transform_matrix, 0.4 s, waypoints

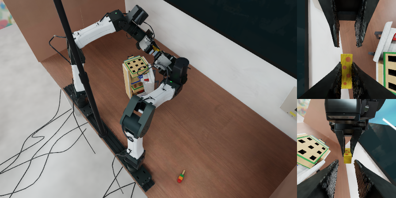R 390 3 353, 23 97 -3, 73 -15 67, 36. L 406 56 352, 47 -56 -68, -74 17 -65, 22. Camera -168 -549 1070, 38 44 -81, 76 -65 0
right matrix: -0.644 0.729 0.231 0.390 0.176 -0.152 0.973 0.003 0.744 0.667 -0.030 0.353; gripper: 0.036
left matrix: -0.481 -0.737 0.474 0.406 -0.810 0.167 -0.562 0.056 0.335 -0.655 -0.678 0.352; gripper: 0.022

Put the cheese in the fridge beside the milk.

right matrix: -0.631 0.735 0.248 0.401 0.184 -0.168 0.968 0.014 0.754 0.657 -0.029 0.350; gripper: 0.038
left matrix: -0.481 -0.736 0.476 0.406 -0.810 0.167 -0.562 0.056 0.334 -0.656 -0.677 0.352; gripper: 0.000
